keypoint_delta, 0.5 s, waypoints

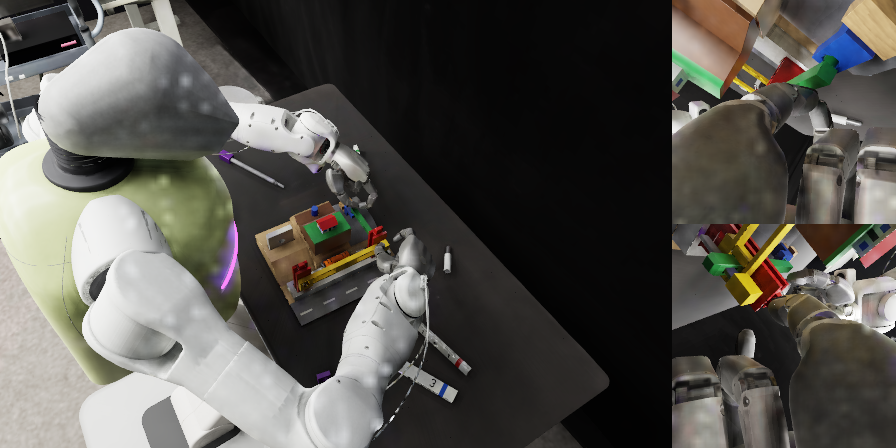R 122 898 626, -32 65 69, -89 4 -45, 24, tips -41 -76 199, -37 -106 197, -20 -74 103, 1 -77 96, 20 -84 87. L 60 934 755, 14 84 -52, 96 0 26, 0, tips -37 89 190, -37 95 190, -20 74 102, 0 76 96, 18 82 86. Camera 1023, 0 80 60, 100 0 0

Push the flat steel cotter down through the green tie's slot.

R500500500504500502496501498t500500500i500501500 L500508499500500500500500500
